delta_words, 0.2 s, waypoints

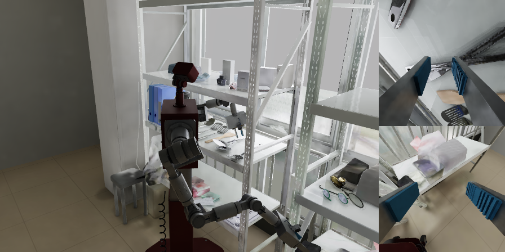R 502 931 1017, 74 67 0, 1 -2 -100, 74. L 361 765 1904, 27 96 10, -94 29 -19, 33. Base. Head 50 46. Camera 825, 0 34 94, 100 0 0

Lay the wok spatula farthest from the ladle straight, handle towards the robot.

R right 0 L right 14 up 3 near 29 tipaway 7 cw 12 tipleft 2 B500500500 E500500
